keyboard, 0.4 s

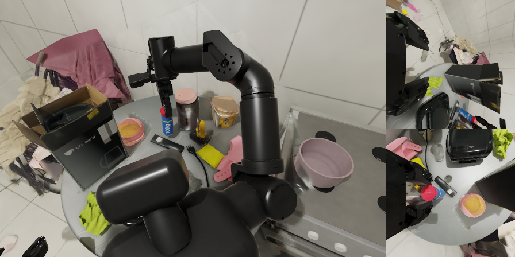R -126 625 682, -4 100 1, -29 -2 96, 49. L -479 630 166, -25 57 78, 96 3 29, 82. Camera 808, -1 73 68, 100 1 0

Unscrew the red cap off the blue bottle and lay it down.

R> a52 r38 s62 i1 e9 j6 x42
